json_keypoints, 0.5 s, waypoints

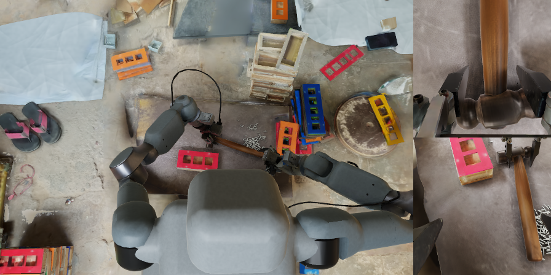R 307 -152 154, 23 64 -73, 94 -34 0, 101. L 449 -11 22, -17 -47 -87, -93 36 -1, 51. Camera -6 44 1487, 30 0 -95, -1 -100 0
{"right": {"points": [279.2, -228.2, 241.6, 250.6, -131.0, 153.5, 363.9, -172.4, 153.6]}, "left": {"points": [469.2, 45.4, 125.6, 415.8, 1.7, 21.2, 482.0, -23.4, 21.9]}}

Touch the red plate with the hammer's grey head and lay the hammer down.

{"right": {"points": [279.2, -228.2, 241.5, 250.3, -130.8, 153.5, 364.2, -172.4, 153.5]}, "left": {"points": [467.8, 44.1, 121.2, 413.8, -0.2, 17.5, 479.5, -24.4, 17.2]}}
